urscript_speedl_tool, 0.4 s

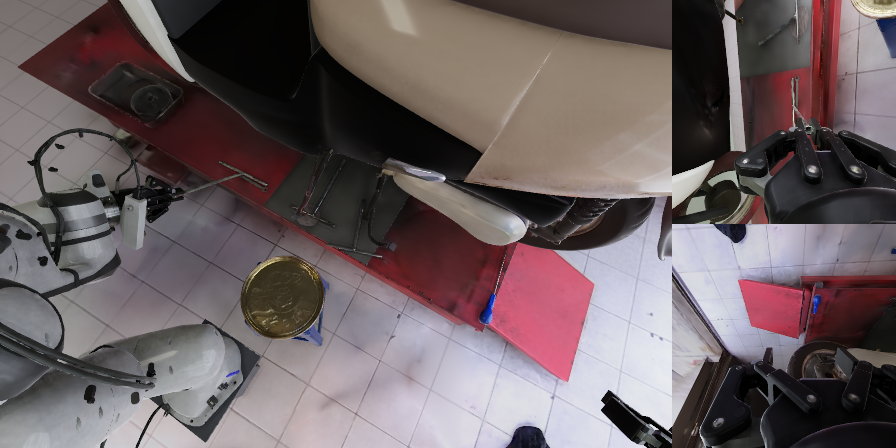R 467 566 -79, 25 88 41, -85 -1 53, 89. L -434 764 417, 52 65 56, -36 76 -55, 16. Camera 1296, 0 92 39, 100 0 0

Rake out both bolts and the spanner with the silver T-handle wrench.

speedl(in_tool([0.000, 0.000, 0.000, 0.00, 0.00, 0.00]), a=5) # right
rq_move(0) # right
speedl(in_tool([-0.017, -0.081, 0.029, -0.07, 0.02, -0.03]), a=5) # left
rq_move(255) # left
